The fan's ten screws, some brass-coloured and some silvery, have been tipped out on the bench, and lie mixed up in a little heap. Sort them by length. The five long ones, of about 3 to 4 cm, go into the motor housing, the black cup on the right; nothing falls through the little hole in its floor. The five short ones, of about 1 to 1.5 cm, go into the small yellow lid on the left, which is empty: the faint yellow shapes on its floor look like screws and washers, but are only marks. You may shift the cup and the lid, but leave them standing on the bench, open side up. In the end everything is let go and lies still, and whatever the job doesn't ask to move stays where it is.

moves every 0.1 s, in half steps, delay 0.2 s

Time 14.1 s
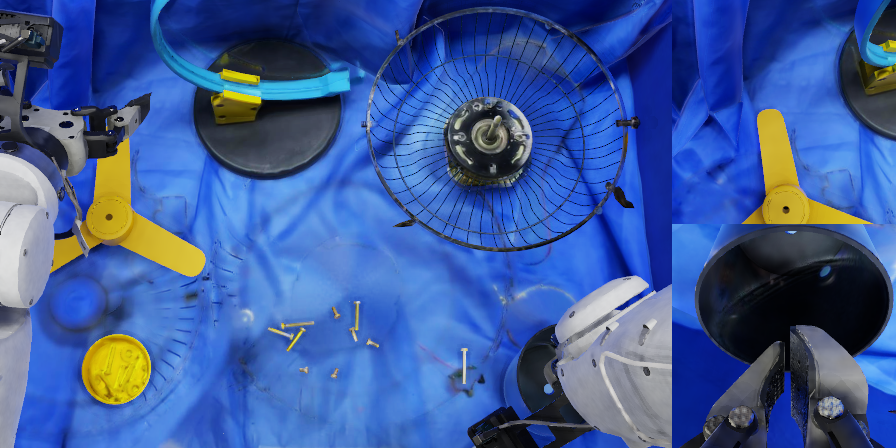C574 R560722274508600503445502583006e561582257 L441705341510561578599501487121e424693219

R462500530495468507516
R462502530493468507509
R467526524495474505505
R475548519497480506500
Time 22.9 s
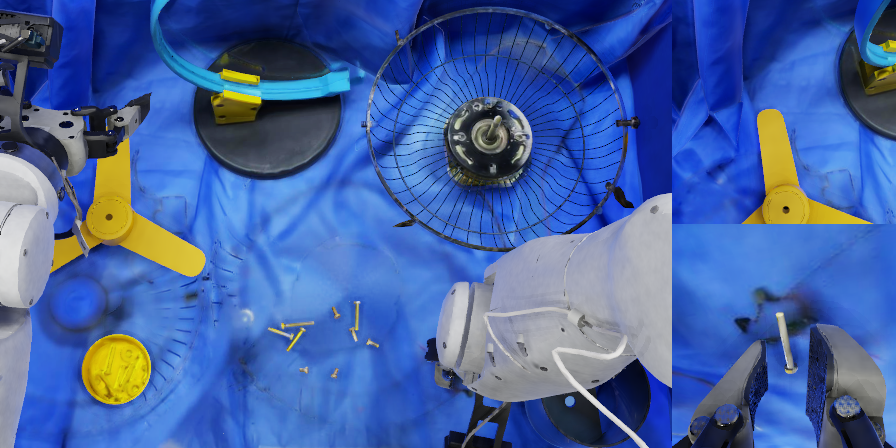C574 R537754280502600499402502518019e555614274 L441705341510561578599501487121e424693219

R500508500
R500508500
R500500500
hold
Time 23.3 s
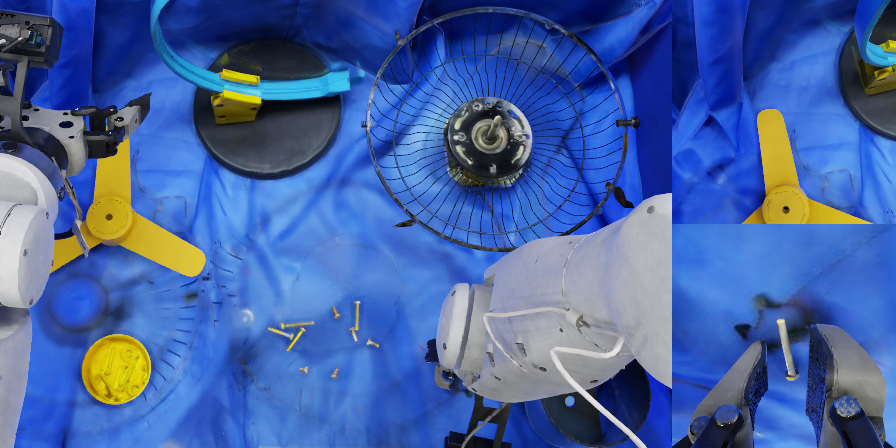C574 R537755280502600498402502518019e555615274 L441705341510561578599501487121e424693219

R500498500
R500496500
R500496500
R500496500
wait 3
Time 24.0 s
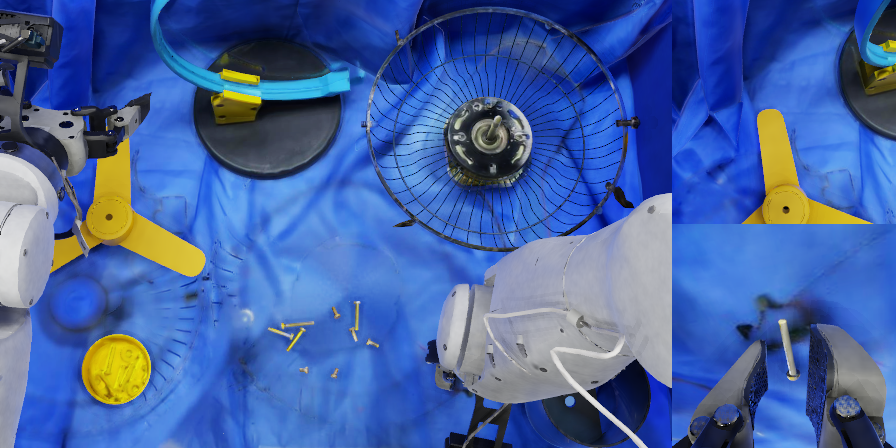C574 R538755280502600498402502518020e555614274 L441705341510561578599501487121e424693219

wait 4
R500502500
R500504500
R500502500500500500481
R500502500500500500481
R500502500500500500491
hold
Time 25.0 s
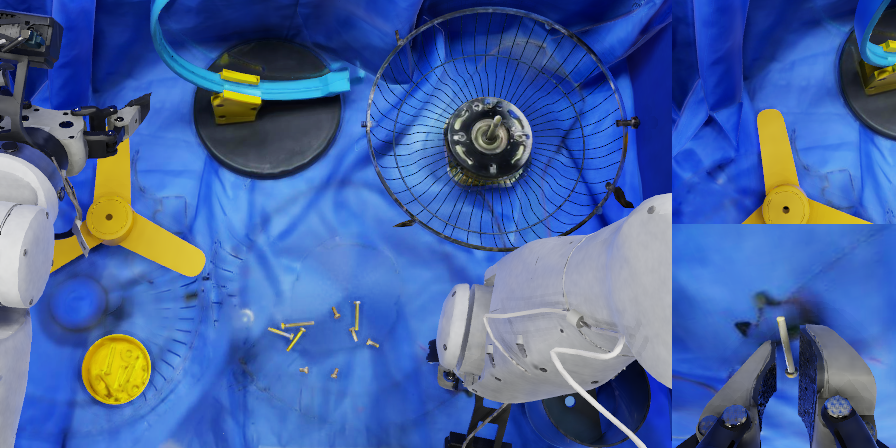C574 R537755280502600499402502518005e555614274 L441705341510561578599501487121e424693219

hold
hold
R500486498
R500470498
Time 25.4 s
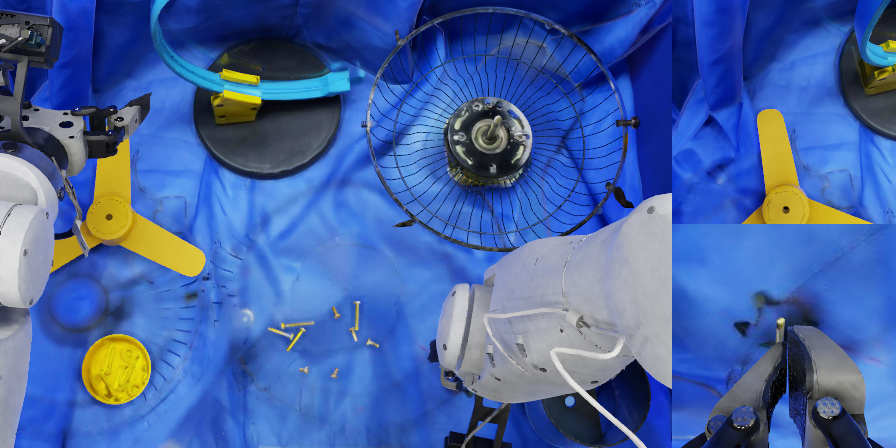C574 R537755280502600499402502518000e555614274 L441705341510561578599501487121e424693219

R500440502
R501420504
R507398505500516500500
R512384500500532500500
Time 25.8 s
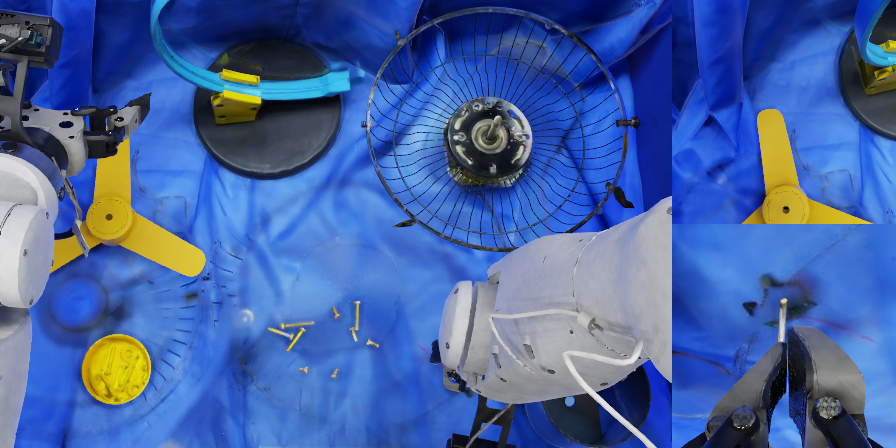C574 R537747280502600498402502517000e556607271 L441705341510561578599501487121e424693219

R525380497502536500500
R535382494502536500500
R525430497502522500500
R508474503504506502500
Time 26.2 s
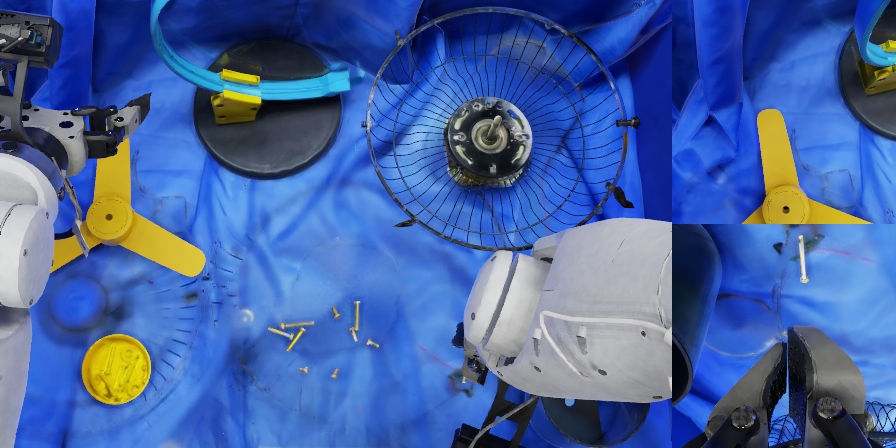C574 R542726278502600497408503538000e562589263 L441705341510561578599501487121e424693219

R502496498
hold
hold
hold
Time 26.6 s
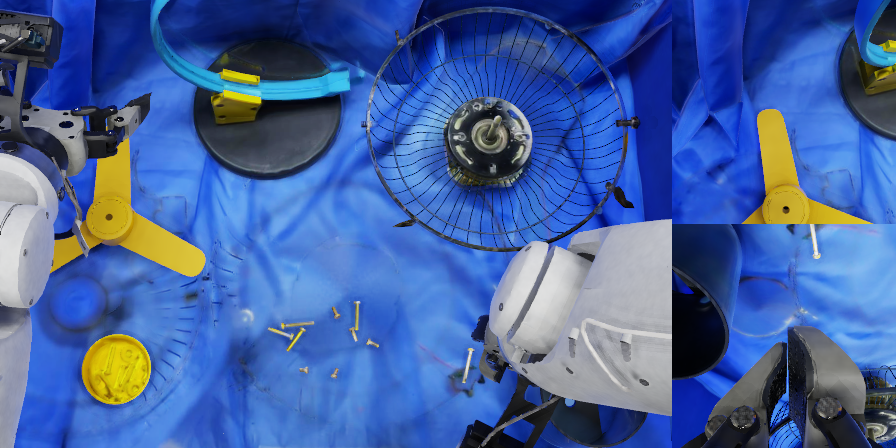C574 R543720278501600498410502544000e566583258 L441705341510561578599501487121e424693219

R494512513500494500514
R487528527500490498508
R484550528500486498514
R483564524498482500508
R488554513498486500506
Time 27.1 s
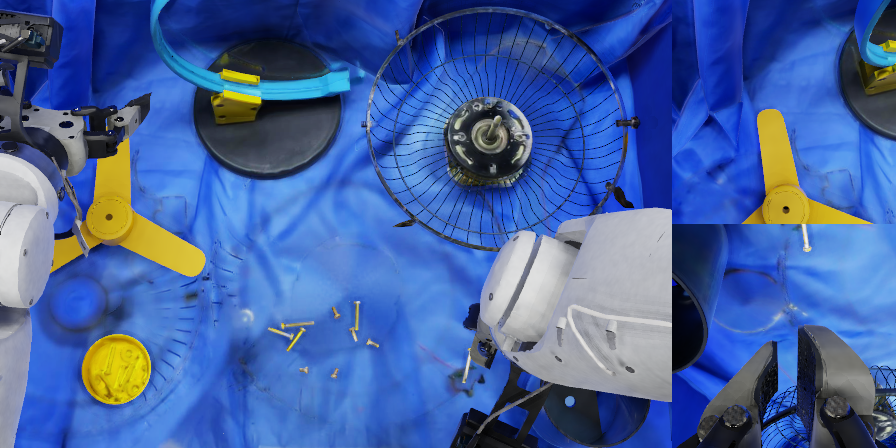C574 R542723282502600499408502539010e564586261 L441705341510561578599501487121e424693219

R496554503
R500556500
R500554496
R500544498498498500500
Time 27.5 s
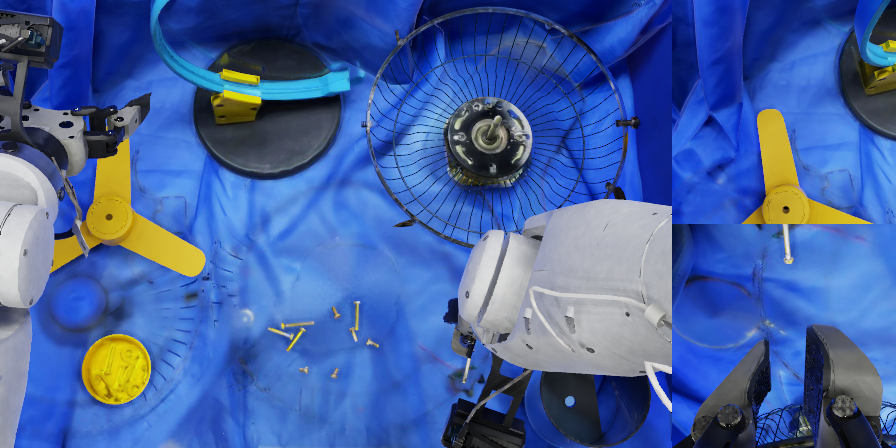C574 R540734285502600499405502532016e561596267 L441705341510561578599501487121e424693219

R500536498
R500530498
R500524498
R500520498
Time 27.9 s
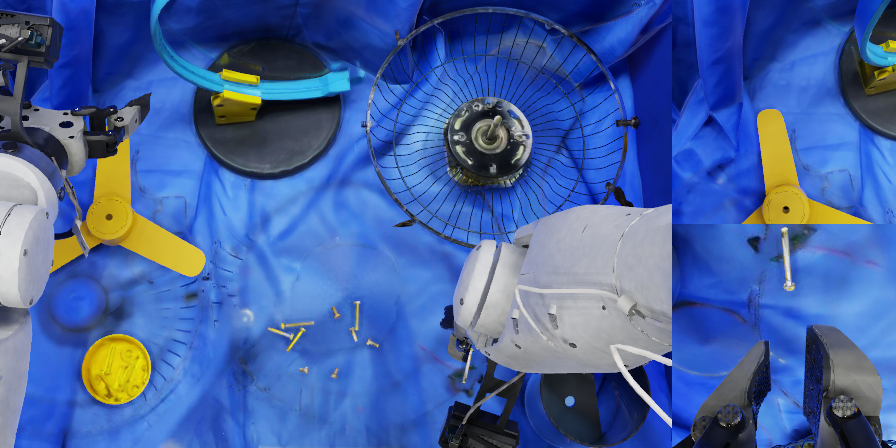C574 R540742285502600499405502531016e559603270 L441705341510561578599501487121e424693219

R500518498
R500518498
R500516498
R500516498
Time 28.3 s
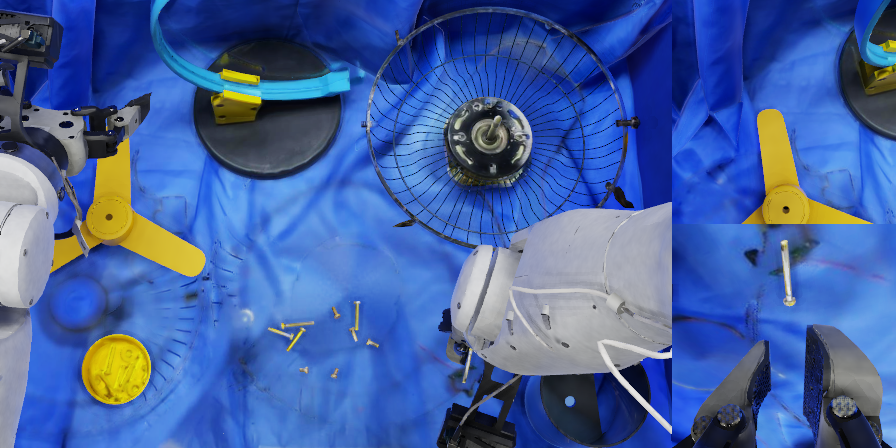C574 R540745285502600499405502531016e559606272 L441705341510561578599501487121e424693219

R498510498
R498506498
hold
hold
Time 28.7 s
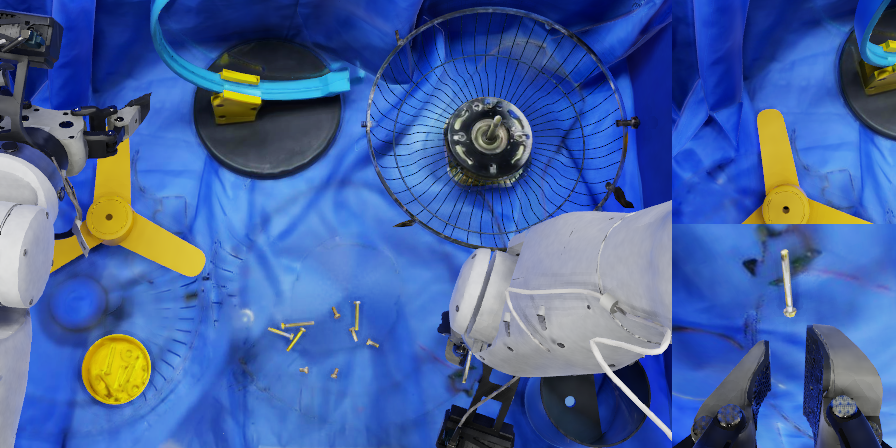C574 R540747285502600499405502531016e559608272 L441705341510561578599501487121e424693219

hold
R500512498
R498522498
R500518498
R500516498
R500516500
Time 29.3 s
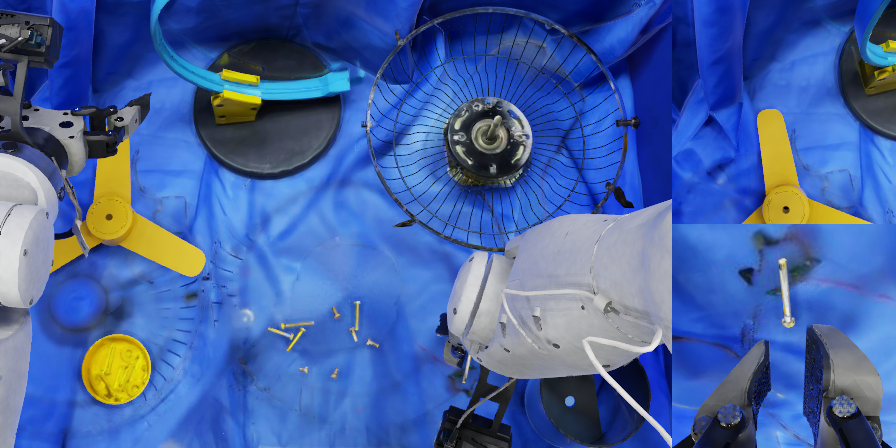C574 R540750285502600499405502531016e558610273 L441705341510561578599501487121e424693219

R500516498
R500512498
R502512498
R500514498
